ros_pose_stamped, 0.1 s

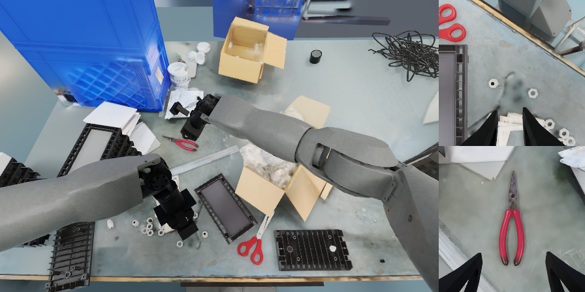R 673 198 119, 18 48 -86, 94 -34 1, 63. L 299 163 172, -35 -25 -90, -58 82 0, 23. Base. Head 0 58. Camera 160 62 819, 53 1 -85, 2 -100 0
right_pose: {position: {x: 0.6731, y: 0.1977, z: 0.1187}, orientation: {x: -0.789, y: -0.554, z: -0.220, w: 0.150}}
right_gripper: {position: 0.0634}
left_pose: {position: {x: 0.2991, y: 0.1630, z: 0.1717}, orientation: {x: 0.295, y: -0.929, z: 0.068, w: 0.212}}
left_gripper: {position: 0.0233}
base: {forward: 0.0000, left: 0.0000, turn_left: 0.000}
head: {pan: 0.000, tilt: 1.016}

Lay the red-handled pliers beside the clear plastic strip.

finished: true
